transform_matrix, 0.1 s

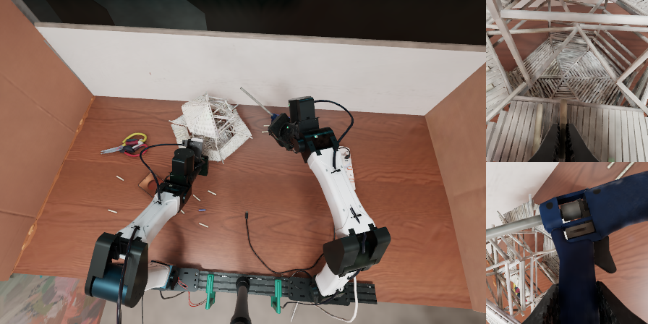R 475 -63 263, 55 40 -74, -37 -67 -64, 23. L 427 195 140, 82 -8 -57, -10 -100 0, 3. Camera 66 9 914, 40 3 -92, 7 -100 0
right matrix: 0.749 -0.374 0.547 0.475 -0.625 -0.671 0.397 -0.063 0.219 -0.640 -0.737 0.263; gripper: 0.023
left matrix: 0.566 -0.098 0.818 0.427 -0.054 -0.995 -0.082 0.195 0.822 0.002 -0.569 0.140; gripper: 0.003

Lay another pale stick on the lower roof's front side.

right gripper: 0.000
left matrix: 0.581 -0.098 0.808 0.425 -0.055 -0.995 -0.081 0.196 0.812 0.002 -0.583 0.135; gripper: 0.016
